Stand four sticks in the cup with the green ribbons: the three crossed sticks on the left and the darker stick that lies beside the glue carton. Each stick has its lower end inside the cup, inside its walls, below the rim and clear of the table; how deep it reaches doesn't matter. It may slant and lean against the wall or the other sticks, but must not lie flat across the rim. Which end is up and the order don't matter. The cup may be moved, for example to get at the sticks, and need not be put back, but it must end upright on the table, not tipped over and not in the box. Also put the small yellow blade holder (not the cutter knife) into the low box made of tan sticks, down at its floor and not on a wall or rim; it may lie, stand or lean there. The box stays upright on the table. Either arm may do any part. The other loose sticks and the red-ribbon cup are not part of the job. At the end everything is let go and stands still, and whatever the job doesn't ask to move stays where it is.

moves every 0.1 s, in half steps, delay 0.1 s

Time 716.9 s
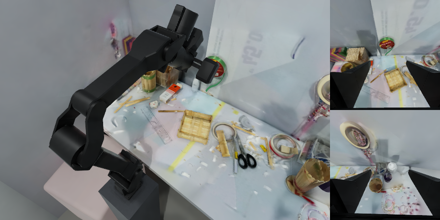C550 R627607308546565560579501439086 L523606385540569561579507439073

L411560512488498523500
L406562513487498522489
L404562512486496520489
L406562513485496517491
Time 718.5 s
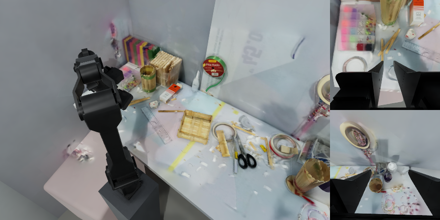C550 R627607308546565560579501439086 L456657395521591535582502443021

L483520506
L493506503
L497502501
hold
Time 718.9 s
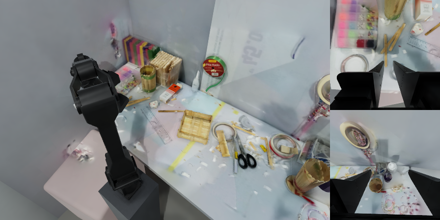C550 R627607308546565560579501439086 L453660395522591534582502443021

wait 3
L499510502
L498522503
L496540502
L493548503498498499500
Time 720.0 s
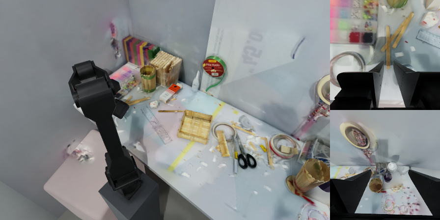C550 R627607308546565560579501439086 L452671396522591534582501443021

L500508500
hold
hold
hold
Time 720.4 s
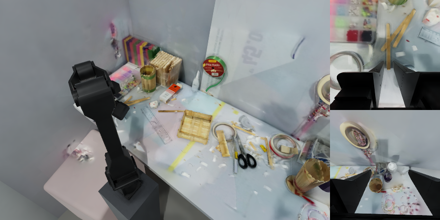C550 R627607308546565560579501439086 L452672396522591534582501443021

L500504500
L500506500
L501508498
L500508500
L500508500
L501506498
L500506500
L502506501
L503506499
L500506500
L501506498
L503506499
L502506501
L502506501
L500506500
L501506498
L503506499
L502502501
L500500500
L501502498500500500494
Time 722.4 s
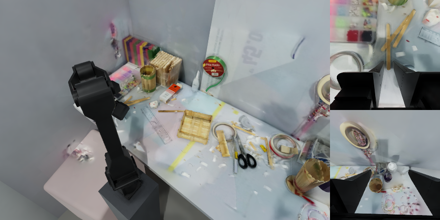C550 R627607308546565560579501439086 L452672396522591535582501443021

L500502500500500500494
L500504500500500500489
L503502499500500500492
L504502498498500499492
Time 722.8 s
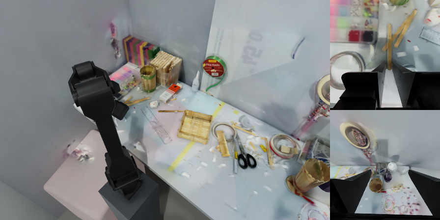C550 R627607308546565560579501439086 L452672396522591535582502443007

L503496499500500500495
L500496500500500500495
L501498498498500499495
L499484502500500500504
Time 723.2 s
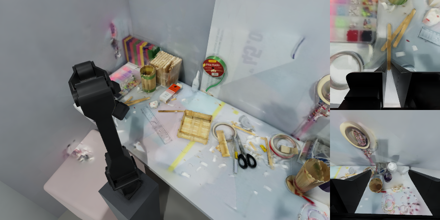C550 R627607308546565560579501439086 L452672396522591534582501443007

L499472502
L502442508505514510500
L508420514511526521500
L515400525519548535500
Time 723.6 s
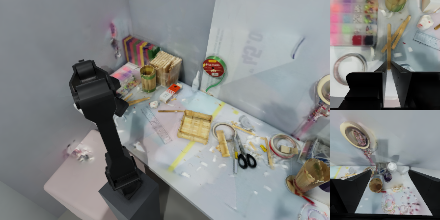C550 R627607308546565560579501439086 L453662397520592535577507436006

L521392531520562545500
L523386535521566550500
L524386533521564550500
L526388534521564550500
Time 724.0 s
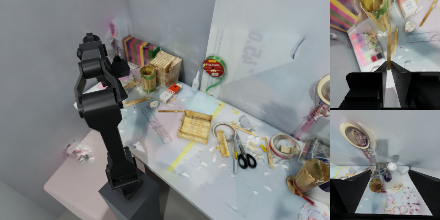C550 R627607308546565560579501439086 L458641402508591541536536414006

L526390534520564552500
L528402538521564555500
L530412544522564557500
L536430549521566562500
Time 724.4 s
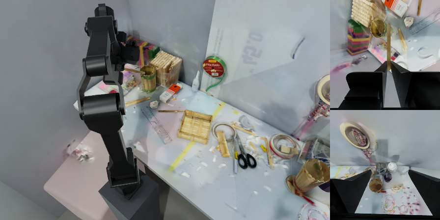C550 R627607308546565560579501439086 L463623409497585553479551417006

L540442554521568566500
L546464563521566571500
L549478567521564573500
L548490564521556571500
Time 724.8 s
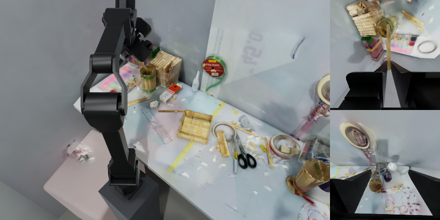C550 R627607308546565560579501439086 L471616421488572568424537447006

L547492558518550567500
L538496549515536553500
L530496539512526542500
L518496525507516527500
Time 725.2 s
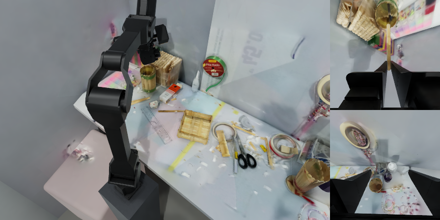C550 R627607308546565560579501439086 L478616431484559579404508475006

L512496514504510516500
L505496508502504508500
L502496504
hold
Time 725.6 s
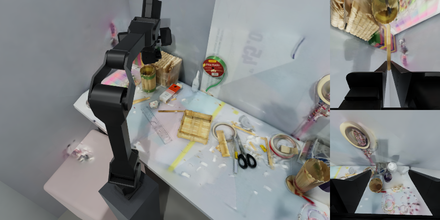C550 R627607308546565560579501439086 L479616433483557580402500479006

L500496500
L500496500
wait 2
L501510498
L500522496
L501542494
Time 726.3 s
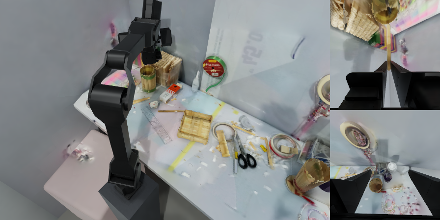C550 R627607308546565560579501439086 L479618433483557581402500479006

L502552492
L502562492
L501562491
L502560492
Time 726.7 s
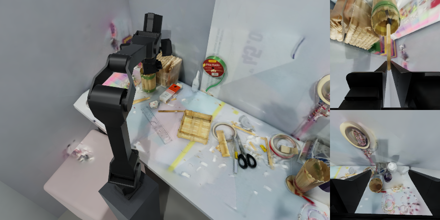C550 R627607308546565560579501439086 L480629431483557581402500480006

L502560492
L502558492
L502558492
L501544494
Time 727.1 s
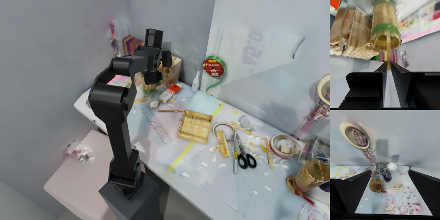C550 R627607308546565560579501439086 L480640430483557581402500480006

L500530496
L499514497
L501506498
L500502500500500500515
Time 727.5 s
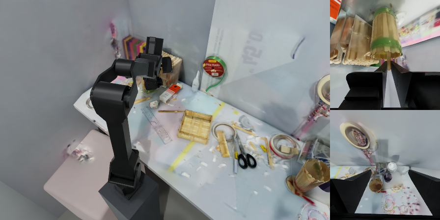C550 R627607308546565560579501439086 L480643429483557581402500480006

L498502499500500500515
L498502499500500500513
hold
hold
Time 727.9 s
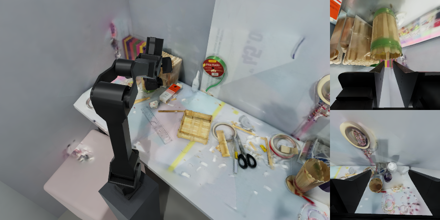C550 R627607308546565560579501439086 L480644429483557581402500480019

hold
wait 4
L503490490
L504482481498500496500
L494470471490496485500
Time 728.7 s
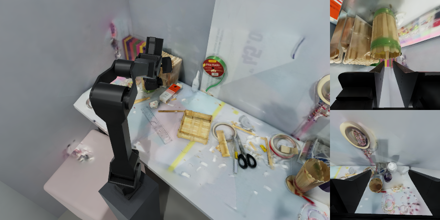C550 R627607308546565560579501439086 L481642427484557581402500480019

L484464465484490476500
L457462458472472457500
L441466455464458443500
L432480454457444435500
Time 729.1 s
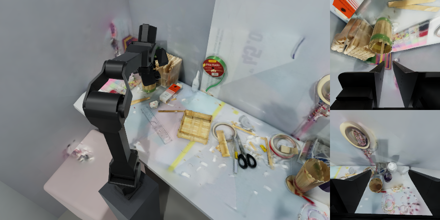C550 R627607308546565560579501439086 L473635419487574566411520460019

L439498454457438432500
L449532457457434435500
L455558462459432436500
L465588465457432439500
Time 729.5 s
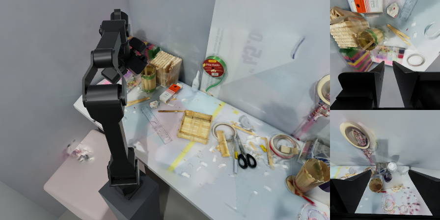C550 R627607308546565560579501439086 L463639411501592538452534419019

L472600469459430440500
L475600471459434448500
L478590475463438452500
L482570480470448464500
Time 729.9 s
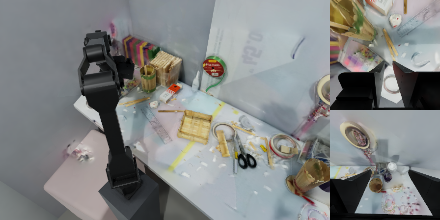C550 R627607308546565560579501439086 L459657405523596517506517402019

L484556484475458471500
L490536489484474481500
L494524494491484488500
L498510499496492495500
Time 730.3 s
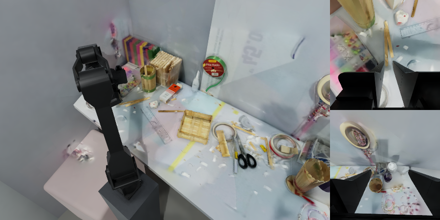C550 R627607308546565560579501439086 L456665403534593512528502404019

hold
hold
hold
hold
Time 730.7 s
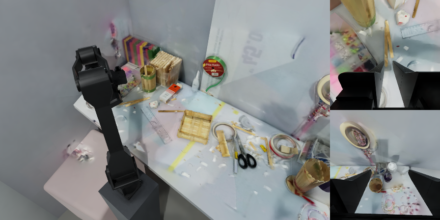C550 R627607308546565560579501439086 L457665403535593512530501405019

hold
L501514503
L502528504
L501532503
L501526503
L500518500
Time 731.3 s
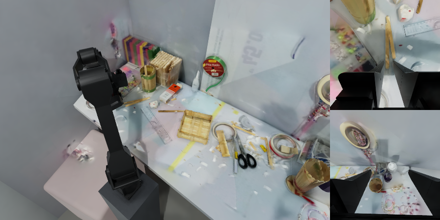C550 R627607308546565560579501439086 L457670404535593512530501404019

L501512498
L500506500
hold
hold
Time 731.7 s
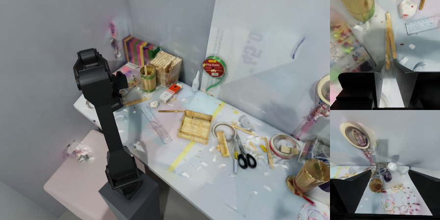C550 R627607308546565560579501439086 L457672404535593512530501404019

hold
L500500500500500500494
L500500500500500500494
L500500500500500500494
L500500500500500500493
L501500498500500500495
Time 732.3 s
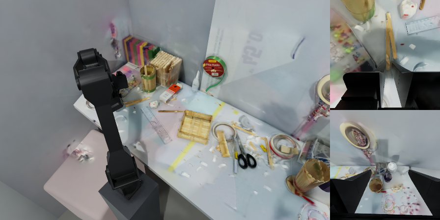C550 R627607308546565560579501439086 L457672404535593512530501404007

L501500498500500500495
L500500500500500500495
L500500500500500500495
L500500500500500500504
L501488498
L500476500
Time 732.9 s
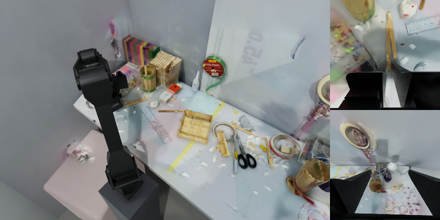C550 R627607308546565560579501439086 L457672404535593512530501405006

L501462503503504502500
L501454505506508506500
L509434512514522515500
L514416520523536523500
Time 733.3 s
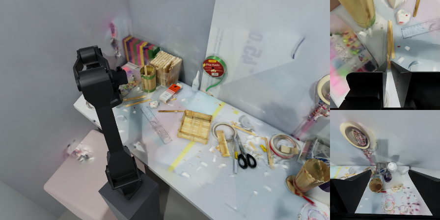C550 R627607308546565560579501439086 L458663404532594513524505403000

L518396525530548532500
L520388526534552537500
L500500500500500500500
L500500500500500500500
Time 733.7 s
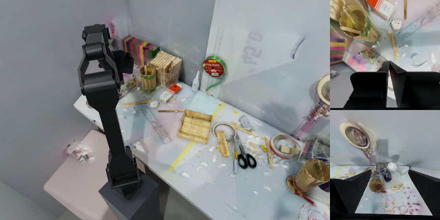C550 R627607308546565560579501439086 L461647408521595522494524403000

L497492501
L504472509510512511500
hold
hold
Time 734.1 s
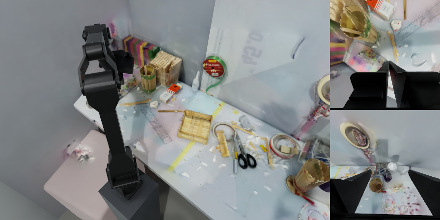C550 R627607308546565560579501439086 L460648407520596521496523403000

hold
hold
L498508499496498495507
L498520496492494490507
L493546489483488483513
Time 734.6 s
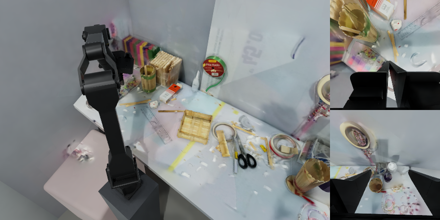C550 R627607308546565560579501439086 L460649407522596519497520402000

L491566483475484476513
L491572483476484478515
L495564485481486481509
L498544492488492488510
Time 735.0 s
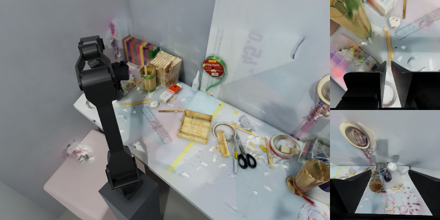C550 R627607308546565560579501439086 L458662404534594507510504401014

L499530495493496491507
L498512499498498496506
L500504500500500500506
L500500500500500500506
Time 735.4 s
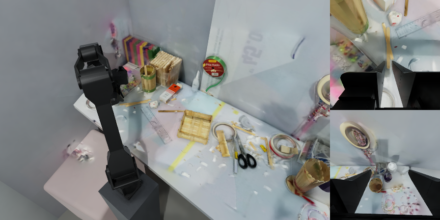C550 R627607308546565560579501439086 L458665404537593505512501401015

L500500500500500500505
L500508500500500500508
L500518500500500500508
L499526497500500500508
L499528497500500500506
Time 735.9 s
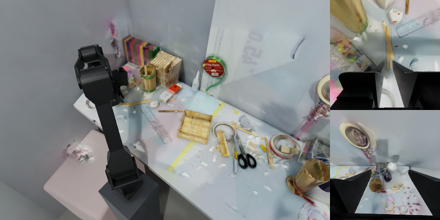C550 R627607308546565560579501439086 L458668403537593505512501401018

L501522498500500500506
L501516498500500500506
L500508500500500500506
L500506500500500500506
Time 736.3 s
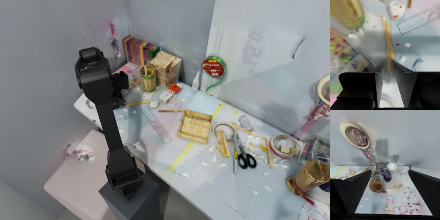C550 R627607308546565560579501439086 L458672403537593506512501401018

L500502500500500500506
L500502500500500500506
L500502500500500500506
L501502498498500499506
L501502498498500499494
L500502500500500500494
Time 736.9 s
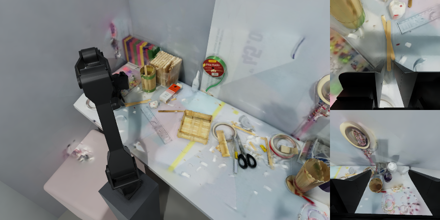C550 R627607308546565560579501439086 L458672403538593505512501401018

L500500500500500500494
L501500498499500502493
L499502497499500502495
L501500498500500500495
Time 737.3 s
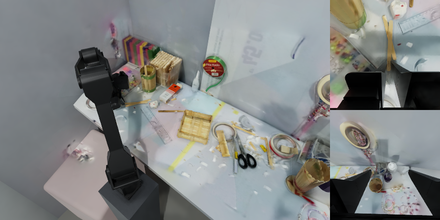C550 R627607308546565560579501439086 L458672404537593507512502401007

L500500500498500499495
L501500498498500499495
L500500500500500500495
L498488499500500500504
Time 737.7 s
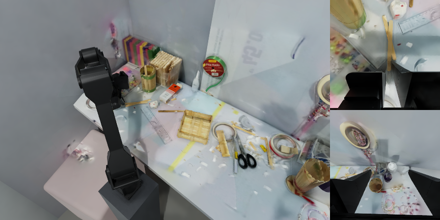C550 R627607308546565560579501439086 L458672404537593506512502401007

L500476500
L501462503503504502500
L501454505507506504500
L508434514515520514500
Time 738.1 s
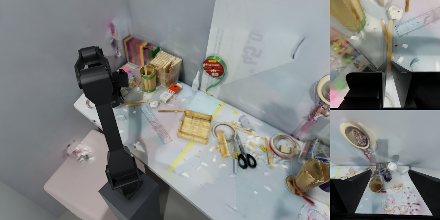C550 R627607308546565560579501439086 L458666403536593505510502401007

L514418520523532523500
L517398526533544531500
L519390527534548532500
L522382529536548533500
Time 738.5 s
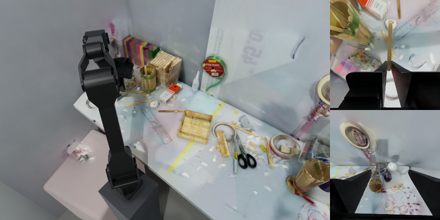C550 R627607308546565560579501439086 L461649407522596515481520404007

L523382528535546535500
L522386529535546535500
L524388531536546538500
L530404536538546541500
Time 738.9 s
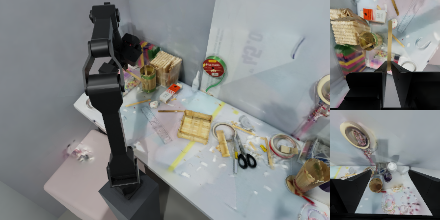C550 R627607308546565560579501439086 L465627413507594533446532422007

L535418539542548544500
L542440551545550550500
L549456558548552557500
L553474560548546557500
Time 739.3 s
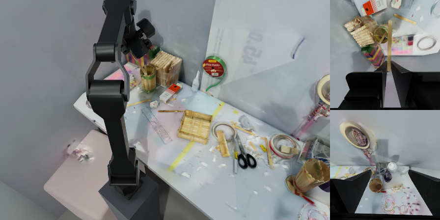C550 R627607308546565560579501439086 L473616422494580560413526457007

L550488556547538554500
L542494546538526541500
L534494537532518533500
L521490527520510521500
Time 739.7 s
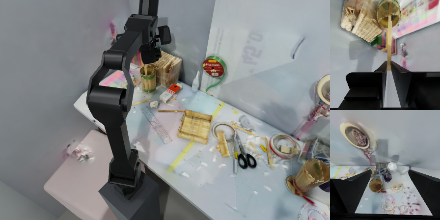C550 R627607308546565560579501439086 L481616432488558581402505482007

L514494515512506514500
L505492508507502504500
L503494502
L502494501
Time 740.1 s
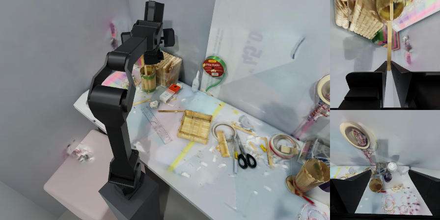C550 R627607308546565560579501439086 L482615434486553584401500484007

L502494501
L500494500
L502494501
hold
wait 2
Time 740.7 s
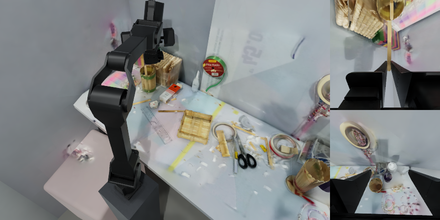C550 R627607308546565560579501439086 L482615434487552584401500484007

hold
L501512498
L500524496501500503500
L501544494
L502556492
L501562491
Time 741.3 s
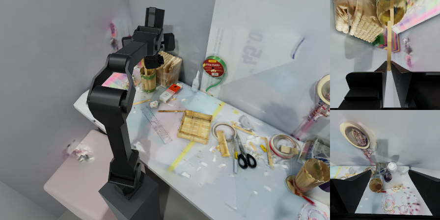C550 R627607308546565560579501439086 L483622433487552584401500484007

L501562491
L502560492
L502562492
L501560491
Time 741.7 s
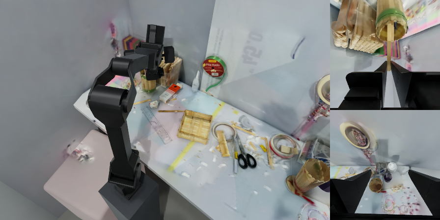C550 R627607308546565560579501439086 L483634432486552584401500484007

L501560491
L500544493
L500530496
L499512497
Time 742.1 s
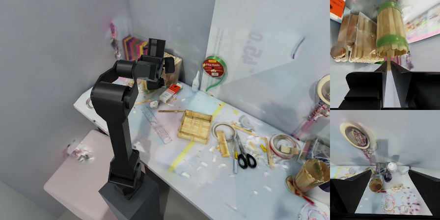C550 R627607308546565560579501439086 L483643430487552585401500485007

L500506500
L500500500500500500515
L500500500500500500515
L500500500500500500513
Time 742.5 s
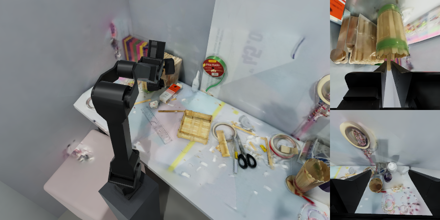C550 R627607308546565560579501439086 L483644430487552584401500485019

hold
hold
hold
hold
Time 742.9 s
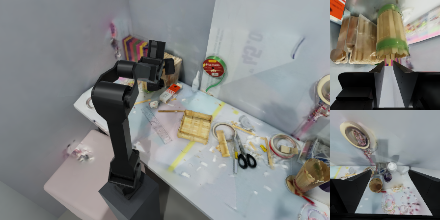C550 R627607308546565560579501439086 L483644430487552584401500485019

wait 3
L501490491499500497500
L502480480498502496500
L493470468489496484500
L484466460481490473500
L465462453472472450500
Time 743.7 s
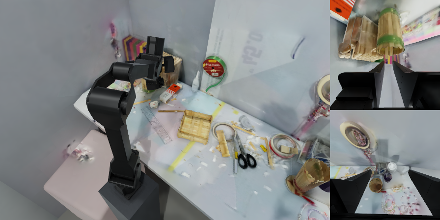C550 R627607308546565560579501439086 L482638424489559580402508481019

L452466452463458438500
L445482451457446432500
L453498451455444431500
L460534455455436431500
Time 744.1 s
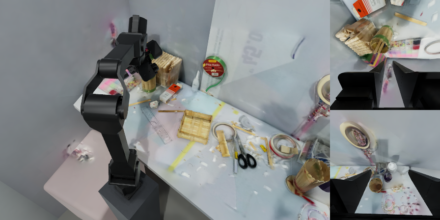C550 R627607308546565560579501439086 L473634415496582558426537443019

L465560458454430433500
L472590462452428436500
L475604464451426438500
L480602467454430444500
